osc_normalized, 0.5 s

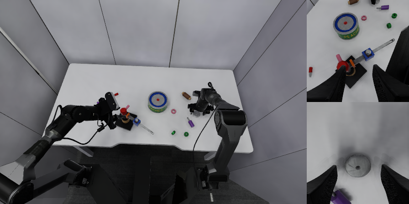R 364 -304 23, -1 -1 -100, -9 -100 1, 65. L 239 127 250, 38 -52 -76, -88 -46 -12, 38. Camera -89 -22 936, 50 -1 -87, 2 -100 2

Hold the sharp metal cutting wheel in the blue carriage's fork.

[0.001, -0.003, -0.067, 0.000, 0.000, 0.000, -0.32, 0.000, 0.000, 0.000, 0.000, 0.000, 0.000, 0.24]
